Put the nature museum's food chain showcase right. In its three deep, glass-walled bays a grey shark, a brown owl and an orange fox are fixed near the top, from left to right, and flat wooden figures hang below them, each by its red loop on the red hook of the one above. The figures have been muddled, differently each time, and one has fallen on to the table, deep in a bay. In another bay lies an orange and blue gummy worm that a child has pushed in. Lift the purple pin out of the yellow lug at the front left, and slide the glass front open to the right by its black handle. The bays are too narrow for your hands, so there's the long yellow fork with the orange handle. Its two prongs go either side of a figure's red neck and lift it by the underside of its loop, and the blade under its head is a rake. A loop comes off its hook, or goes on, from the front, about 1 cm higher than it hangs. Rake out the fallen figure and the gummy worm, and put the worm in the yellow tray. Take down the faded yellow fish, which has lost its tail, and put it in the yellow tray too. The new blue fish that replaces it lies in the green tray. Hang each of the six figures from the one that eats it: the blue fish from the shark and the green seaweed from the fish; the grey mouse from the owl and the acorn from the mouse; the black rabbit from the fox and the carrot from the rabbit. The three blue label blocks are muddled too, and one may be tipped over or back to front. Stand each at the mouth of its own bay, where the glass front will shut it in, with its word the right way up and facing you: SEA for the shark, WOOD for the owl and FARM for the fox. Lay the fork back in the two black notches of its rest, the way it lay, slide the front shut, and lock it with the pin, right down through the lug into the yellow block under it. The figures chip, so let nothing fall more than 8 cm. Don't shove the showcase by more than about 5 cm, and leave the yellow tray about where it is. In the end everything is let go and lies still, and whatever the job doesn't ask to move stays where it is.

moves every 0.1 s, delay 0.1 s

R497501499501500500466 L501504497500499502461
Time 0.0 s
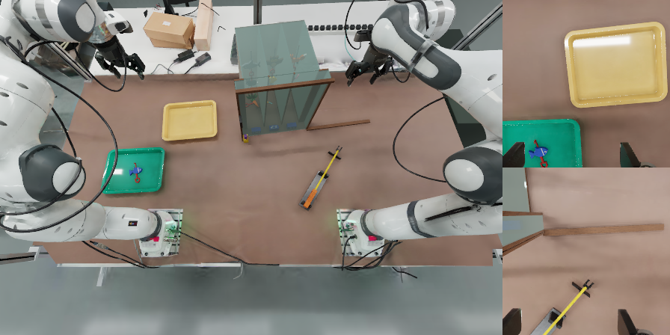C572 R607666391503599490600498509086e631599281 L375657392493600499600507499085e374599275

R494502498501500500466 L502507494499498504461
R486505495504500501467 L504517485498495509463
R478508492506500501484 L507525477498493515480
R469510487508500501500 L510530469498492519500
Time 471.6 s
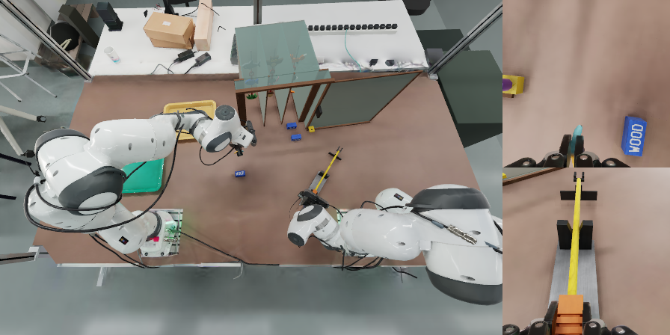C572 R577756296544564564583499444022e599606243 L477735348507600503527501404005e398604280

L476486515500496498495
R501502499 L472487519500495498495
R502501500 L480487516500496498495
R502501501e500503488 L480488519500496498495
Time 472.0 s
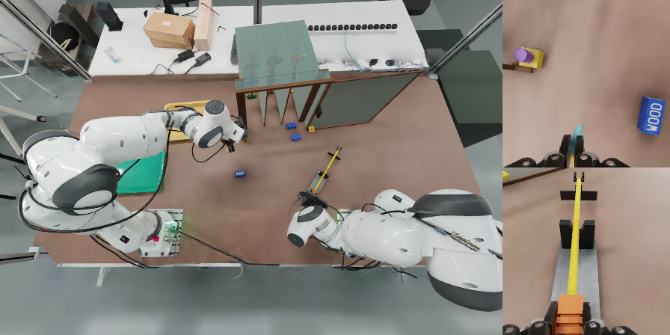C572 R577756296543563564584499445022e599606241 L466734353506600503531501405005e395603279

Re501503486 L480489523500496498495
L477490528500496498495
L484490524500497498495
L485492527500497498495
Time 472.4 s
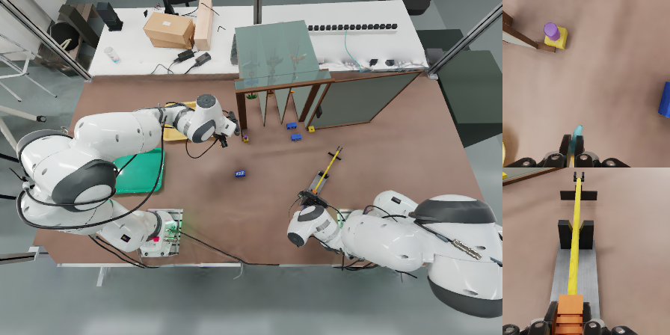C572 R577756296543564564583499445022e600607238 L456735359504600502535501406005e393603280

Re501503489 L487493530500497498495
Re501503489 L485495536500497498495
L491496533500497498495
L492499537500497498495
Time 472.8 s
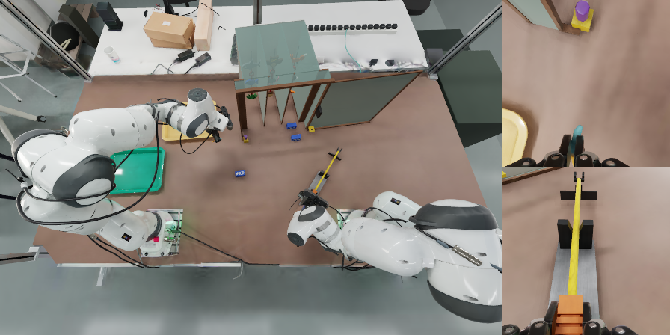C572 R577756296543564564583499444022e600607236 L446735367502600502538500408005e391603283

L492501540500497498495
L489503545500497499495
L494502540
Re501502493 L493502542
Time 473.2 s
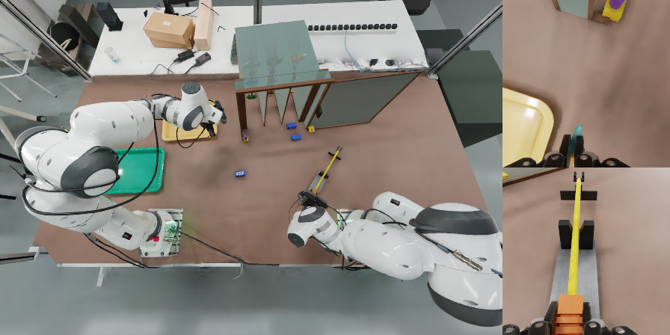C572 R577756296543563564583499445022e600608234 L439736375501600501541500409005e391605287

Re501502493 L493503544500498499495
L490503548
L494502542501498499495
L493503544501498499495
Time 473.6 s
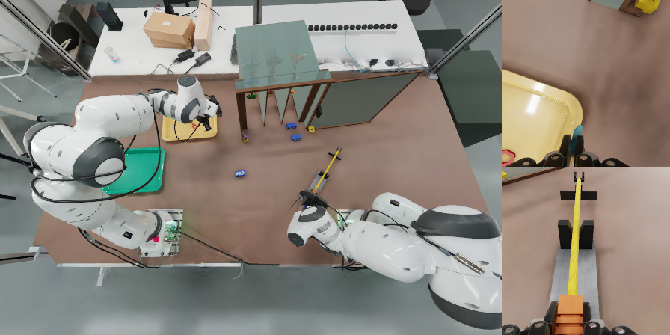C572 R577756296543564564583499445022e600608233 L432738385500600500543500410005e391608293

L492503545501498499495
L489504549501498499495
L493502543
L493508543501498499495
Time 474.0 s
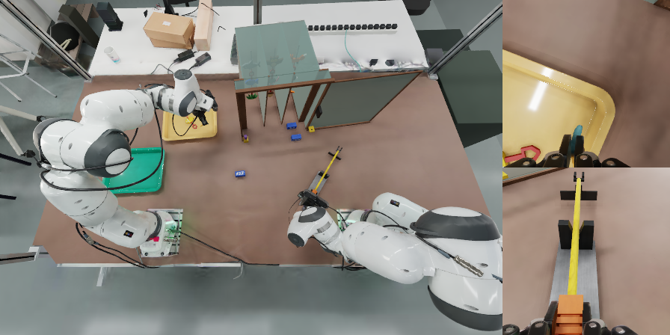C572 R577756296543563564583499445022e600608232 L426740393500600500546500411005e391611298

L493513544
L496513540501499499495
L501523532
L507529524
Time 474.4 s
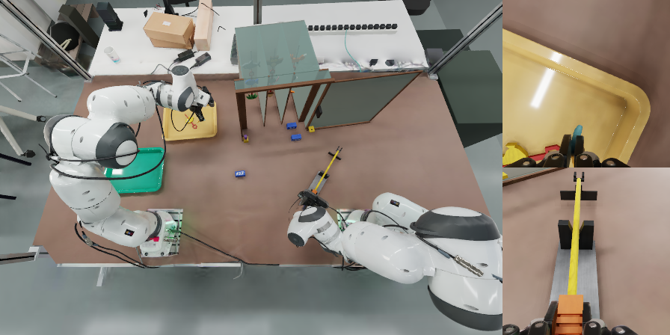C572 R577756296543563564583499445022e600608232 L420745401499600499547500412005e391616304

L511528518
L513527518502500498495
L514522518503500498495
L514517518503500497495
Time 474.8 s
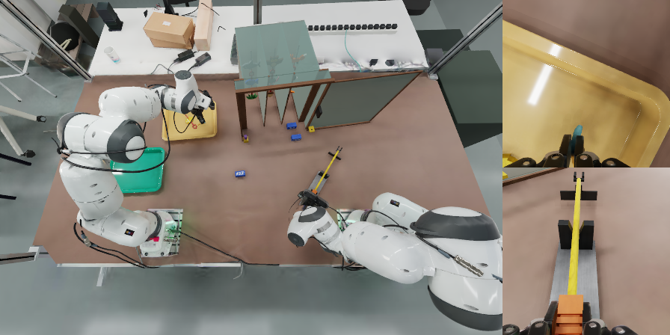C572 R577756296543563564583499445022e600608232 L419754402497600497548499412005e393621310

L514514518504500497495
L514510517504500497495
L514507517504500497495
L514505516504500497495
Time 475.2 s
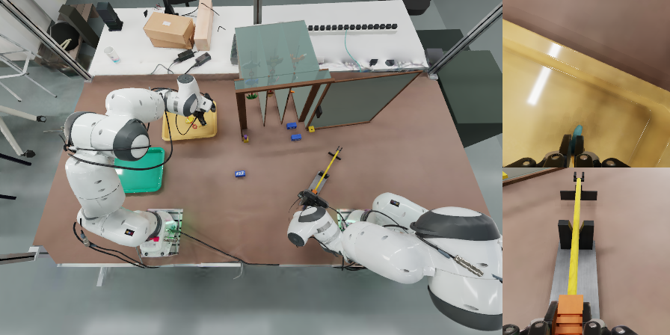C572 R577756296543563564583499445022e600608232 L419760402497600497548499412005e394624312

L514505516504500497495
L514506516504500497495
L514507516503500497495
L514505516503500497495
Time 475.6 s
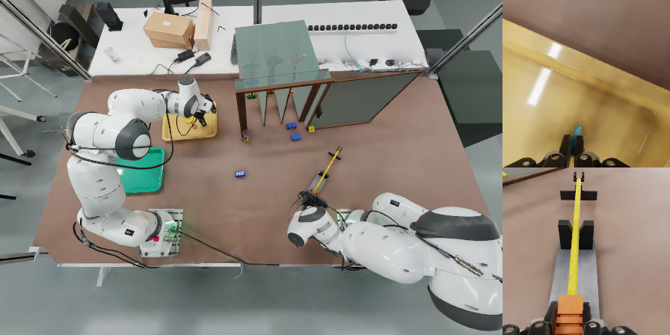C572 R577756296543563564583499445022e600608232 L419762402497600497547499412005e394625313

L514502516503500497495
L514499517504500497495
L514499517504500497495
L514499516504500497495
L514499516504500497495
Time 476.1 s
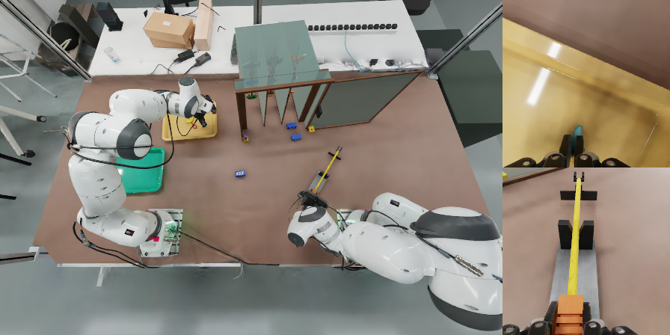C572 R577756296543563564583499445022e600608232 L419763402497600497547499412005e394626314

L513500513503500497538
L510501508501500498538
L507500504500499498538
L503499501500499498524
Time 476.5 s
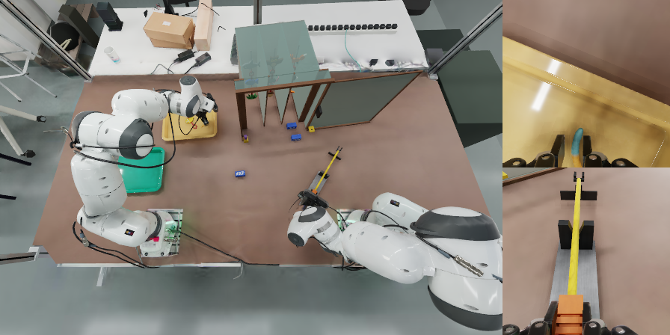C572 R577756296543563564583499445022e600608232 L422763406499600500547501412031e395627315

L501499499500499499511
L499498498
L499498498
L499498498
L500498498
L500498497
L500498497
L500498498
L499498498
L499498498
L499498498
L499499498
L499499498
L499499498
L499499498
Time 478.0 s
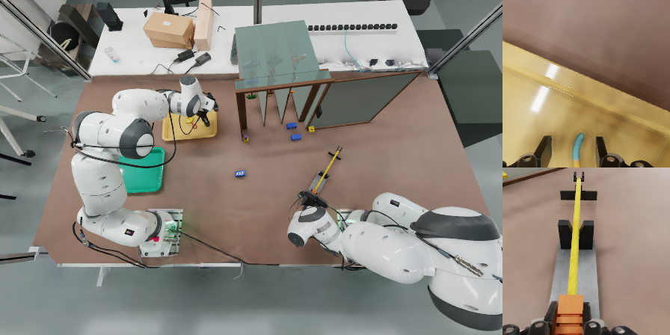C572 R577756296543563564583499445022e600608232 L423763406500600500547500412042e395627315

hold
hold
hold
hold
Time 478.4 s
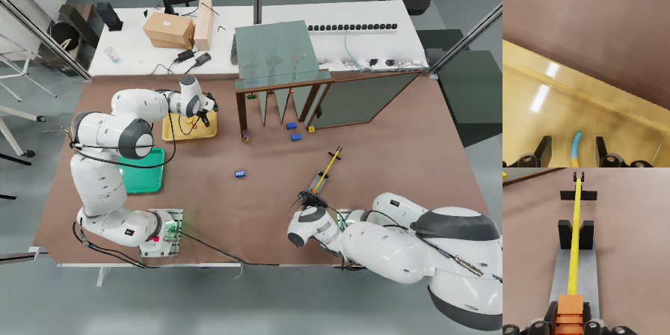C572 R577756296543563564583499445022e600608232 L423763406500600500548500412042e395627314

hold
L500501501
L500502502
L500499502
L500496502
L500486501
L500477501
L500465500
L499456498
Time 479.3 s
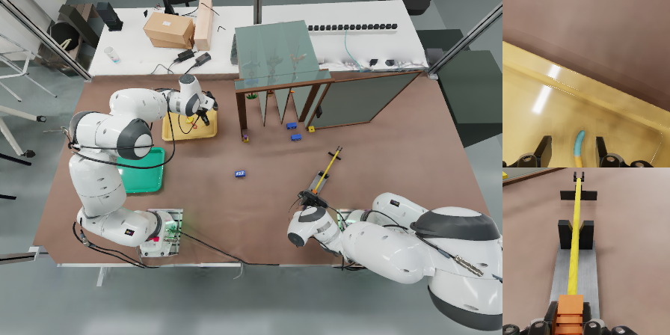C572 R577756296543563564583499445022e600608232 L423759407500600502548501412042e394625313

L498464496
L498462493
L499462489498499502500
L498472490498498502500
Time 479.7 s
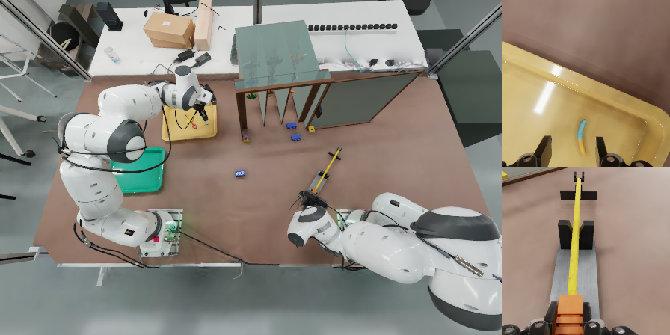C572 R577756296543563564583499445022e600608232 L423747407501600502548501412042e393620309

L503476478500495505505
L507480467501491507500
L508486467501491508500
R500500500500500500529 L507487462503489511500
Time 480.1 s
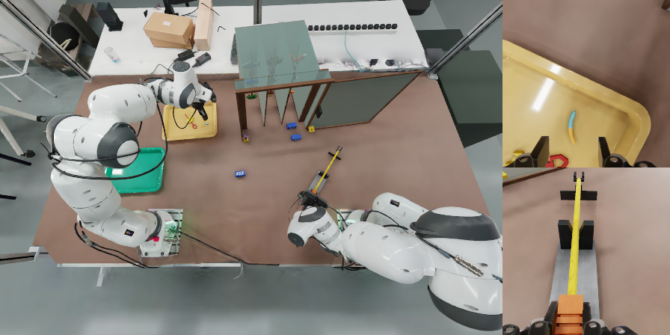C572 R577756296543563564583499445022e600608232 L426740402500600502552502414047e392615303

R500500500500500500529 L505488460505488512500
R500500500500500500529 L505489460506487513500
R500500500500500500519 L507489458508486512500
R500500500500500500506 L509488459510485512500
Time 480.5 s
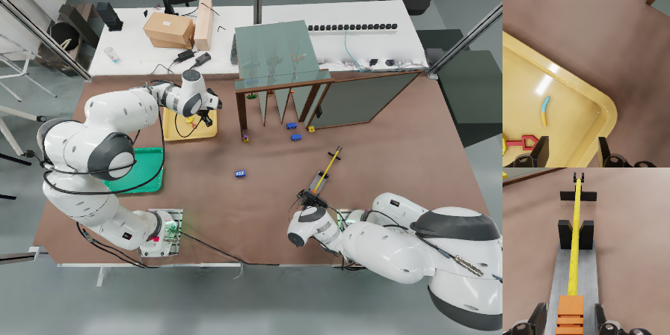C572 R577756296543563564583499445048e600608232 L430738390491599504561509421047e394610295

R500500500 L507489464511487510500
L509488465512486509500
L511487465514485509500
R500500500 L509488473513488508500
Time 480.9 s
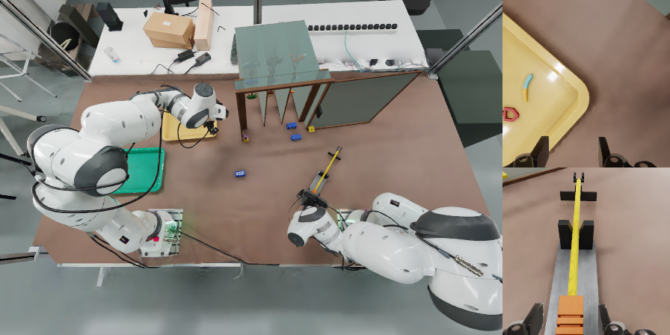C572 R577756296543563564583499445052e600608232 L435736377481598510571521432047e395606286

R500496499 L513487473515487507500
R500492499 L515486473517486507500
R500492498 L509488482514489505500
R499482497 L513488482516488504500
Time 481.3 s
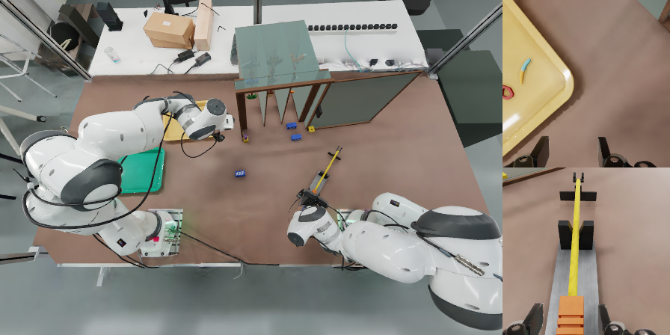C572 R577755296543564564583499444052e601607233 L441734367474595519578532446047e395603280

R498473496 L515487484518487504500
R496461495 L520488486521485503500
R493454494 L526489487523485501500
R494465494 L520491493518490501500
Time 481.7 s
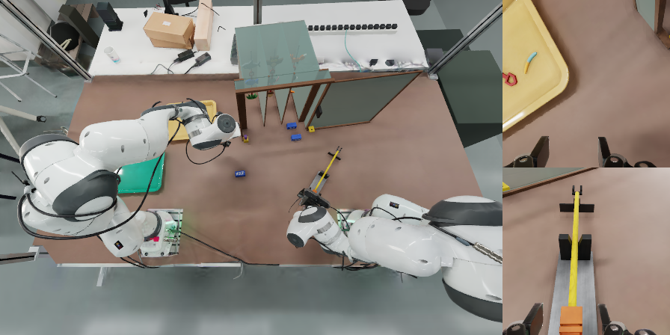C572 R577748296545562564583498444052e606604240 L447733360469590530583540462047e396602276

R486476506498497505529 L520493498517491500500
R478483520498494507529 L521494504518490498500
R478487524500494506527 L518495507517491498500
R475491530501494507514e511498526 L520499508516492498500
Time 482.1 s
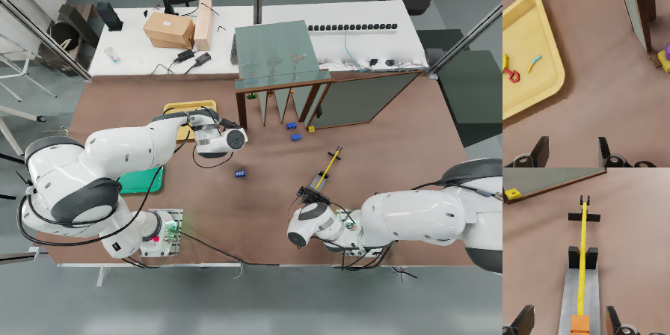C572 R574740297542565563585496447073e614599256 L454732357469586540588542477047e398603274

R472494536501492507500 L522502510516493497500
R467495543501490507500 L525504513517493496500
R473496533501491505500 L522504513514495497500
R473496534501490505500 L526505515514496496500
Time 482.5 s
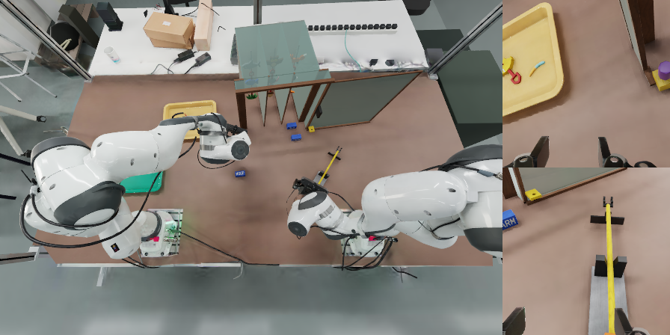C572 R568739307536568564587500452080e617598263 L458732356469582548591540489047e400603273

R472496538501488504500 L530505519515496494500
R471497544500486505500 L534506521516495493500
R477497537500489503500 L530505519513496494500
R479497539500488503500 L531507520513497493500
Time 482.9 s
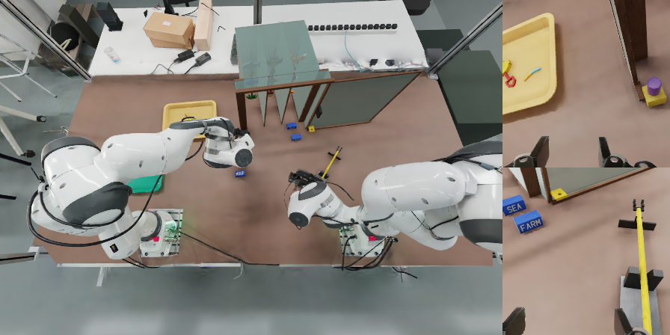C572 R562739317527571565591502459080e617598265 L463734357471578555593536498047e404605274

R479496542501486503500 L533507523514497492500
R477496548501484503500 L535508525515496490500
R482496538501488502500 L529507522513497492500
R486496541502487500500 L531508522513498491500
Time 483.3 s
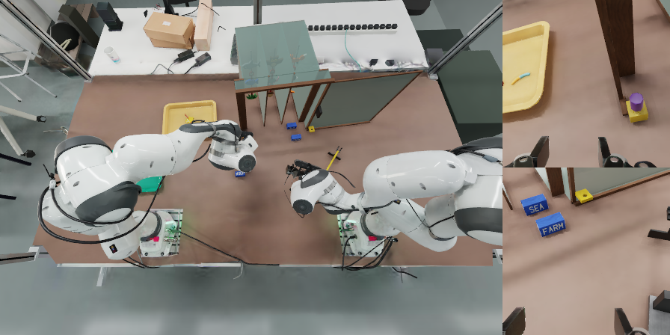C572 R558740329517574565595504470080e618598268 L470737360476575562596526506047e408607276

R487495546503484500500 L533509523513498490500
R489495553503481499500e483503492 L536509525514498488500
R493495543504485498500e484503492 L530507522511499491500
R498496543503484497500 L532508522511499490500
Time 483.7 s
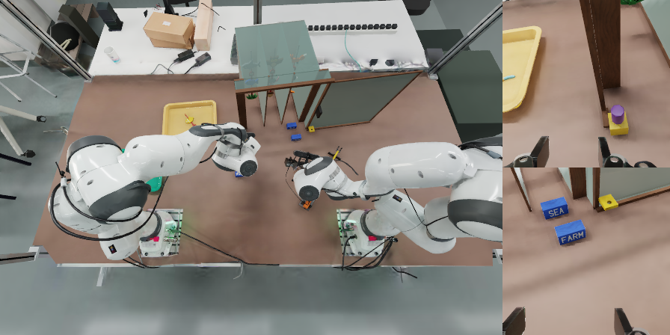C572 R556739339509576565598505480080e618598269 L476739362481572567598517510047e412610277

R501498542502482497500 L534509523512499488500
R503499541502481497500 L536509524513499487500
R503500532502485496500 L531508521511499490500
R506501527502487495500 L524505518508500494500
